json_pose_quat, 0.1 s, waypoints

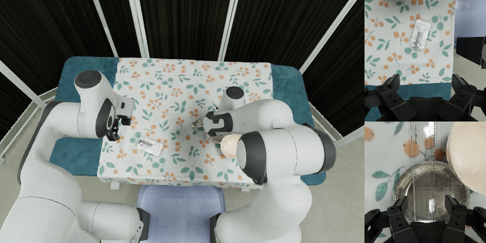R 478 -188 46, 0 0 -100, -95 30 0, 60. L 335 250 307, 2 -1 -100, -100 2 -2, 85. Camera -21 -13 1144, 43 2 -90, 6 -100 0
{"right": {"position": [0.478, -0.188, 0.046], "rotation": [0.001, 0.590, -0.807, -0.001], "gripper": 0.060}, "left": {"position": [0.335, 0.250, 0.307], "rotation": [0.006, -0.701, 0.713, -0.011], "gripper": 0.085}}

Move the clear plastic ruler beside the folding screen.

{"right": {"position": [0.482, -0.189, 0.030], "rotation": [0.001, 0.589, -0.808, 0.000]}}
